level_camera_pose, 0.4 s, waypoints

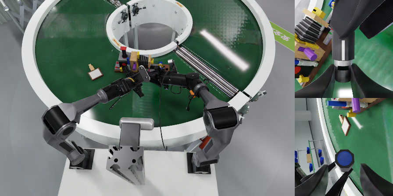R 19 742 518, -84 39 37, 37 92 -12, 42. L -41 762 513, 28 71 64, 49 47 -73, 22. Camera 921, 1 88 47, 100 -1 0
R505686380416539537537592488042 L490690378528571564549547427022

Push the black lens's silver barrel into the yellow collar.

R501688382417539539538592489042 L490690378528571564549547427000
